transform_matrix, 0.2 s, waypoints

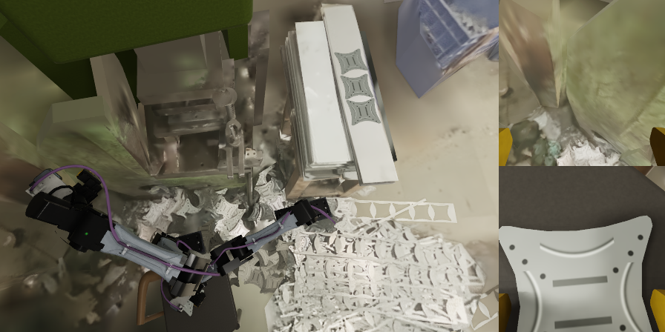R -194 313 391, -41 43 -81, 72 69 0, 93. L 211 433 1016, 73 45 -50, 52 -85 -1, 93. Camera -92 -11 1748, 30 -8 -95, -26 -97 0
right matrix: -0.557 0.723 -0.409 -0.194 0.582 0.691 0.428 0.313 0.592 0.001 -0.806 0.391; gripper: 0.093
left matrix: 0.434 0.523 0.734 0.211 0.258 -0.852 0.455 0.433 0.863 -0.008 -0.505 1.016; gripper: 0.093

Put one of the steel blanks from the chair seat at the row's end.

right matrix: -0.557 0.723 -0.408 -0.194 0.583 0.691 0.427 0.313 0.591 0.000 -0.807 0.391
left matrix: 0.433 0.522 0.735 0.211 0.257 -0.853 0.454 0.433 0.864 -0.007 -0.503 1.016
